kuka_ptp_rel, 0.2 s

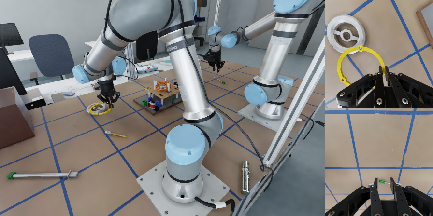R joints 77 -93 124 -128 -109 -105, 440 -425 158, 1 -34 -94, 100 3 0, 34. L joints -76 -111 -104 -54 90 44, 590 380 79, 0 0 -100, -52 -85 0, 10. Camera -235 641 579, 66 -52 -54, -63 -78 -1

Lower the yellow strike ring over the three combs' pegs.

R: GRIP(33.8)
L: PTP_REL {A1 -5.54, A2 0.09, A3 3.42, A4 -3.51, A5 0.06, A6 -2.12}
L: GRIP(0.0)
